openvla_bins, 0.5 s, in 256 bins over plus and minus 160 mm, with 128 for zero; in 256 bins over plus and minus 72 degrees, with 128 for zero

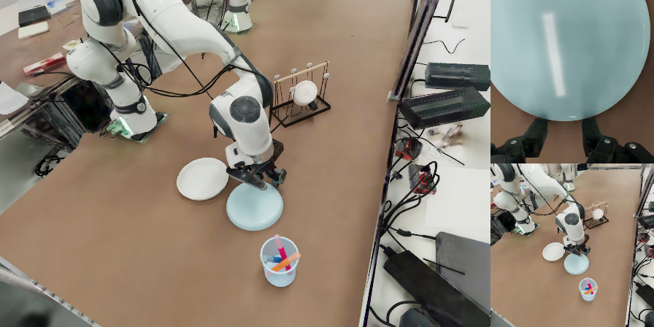R 77 57 895, 21 48 85, -85 -34 41, 40. Camera 738, -11 -65 -75

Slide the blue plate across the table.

105 165 99 128 138 141 160
